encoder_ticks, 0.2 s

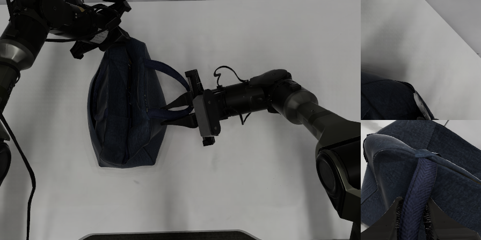R joints 18 120 -71 -97 -64 19, 342 2 137, -5 92 -39, 85 24 47, 17. L joints -13 122 -110 -26 57 -33, 498 90 172, 31 -47 -82, 40 -72 56, 4. Camera 11 -22 940, 37 0 -93, -1 -100 0
2256,3414,1245,940,1319,2262,17,1905,3431,796,1750,2696,1667,4

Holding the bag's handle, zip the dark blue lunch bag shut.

2260,3415,1247,943,1320,2259,11,1880,3451,728,1814,2737,1581,0
